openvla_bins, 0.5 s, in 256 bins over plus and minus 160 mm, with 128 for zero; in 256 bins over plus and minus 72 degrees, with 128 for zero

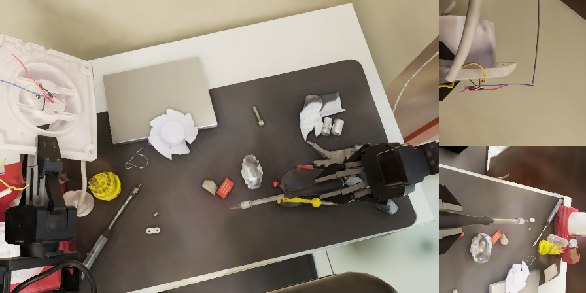R 175 64 668, -73 29 62, -24 -96 17, 20. L -234 3 549, -4 -98 17, 79 -14 -60, 11. Camera 789, 0 -25 -97

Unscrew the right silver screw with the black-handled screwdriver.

185 178 177 120 128 131 0 128 128 128 128 128 128 0
